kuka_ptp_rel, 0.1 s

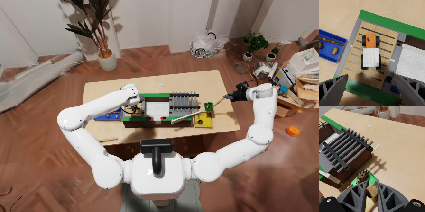R joints 6 -21 -20 -46 64 19 78, 490 -451 246, 40 63 -66, 66 -70 -26, 12. L joints -21 -47 22 -105 -169 10 73, 472 153 238, 35 11 -93, 28 -96 0, 62. Camera -173 -20 1273, 52 0 -86, -4 -100 -2

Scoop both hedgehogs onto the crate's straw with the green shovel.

R: PTP_REL {A1 -0.60, A2 0.53, A3 -0.07, A4 -0.30, A5 0.31, A6 -0.87, A7 -0.25}
R: GRIP(0.0)
